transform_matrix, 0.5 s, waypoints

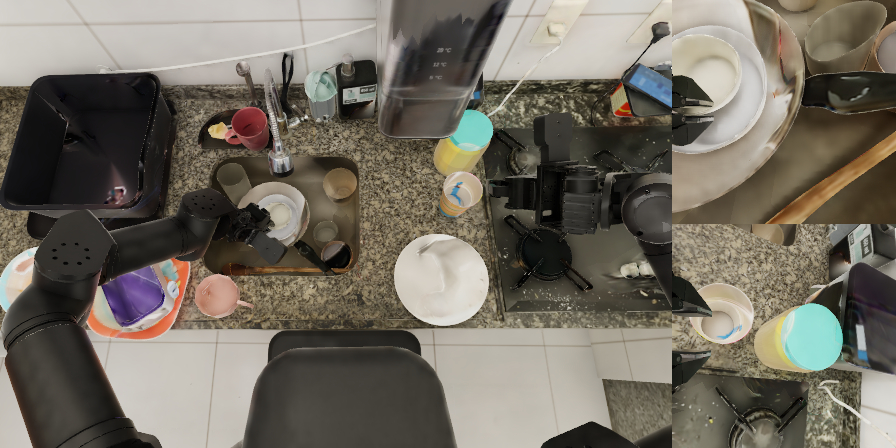R 486 -304 315, 49 19 -85, 16 -98 -13, 29. L 492 207 49, 28 -23 -93, -72 59 -37, 6. Camera 150 -1 1048, 33 3 -94, 1 -100 -2
right matrix: 0.855 0.160 0.493 0.486 0.071 -0.978 0.195 -0.304 0.514 -0.132 -0.848 0.315; gripper: 0.029
left matrix: -0.638 -0.716 0.282 0.492 -0.770 0.595 -0.232 0.207 -0.002 -0.365 -0.931 0.049; gripper: 0.006

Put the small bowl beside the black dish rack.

right matrix: 0.855 0.160 0.493 0.485 0.070 -0.978 0.195 -0.304 0.514 -0.132 -0.848 0.315; gripper: 0.030
left matrix: -0.632 -0.723 0.279 0.489 -0.775 0.590 -0.225 0.211 -0.002 -0.359 -0.933 0.076; gripper: 0.000
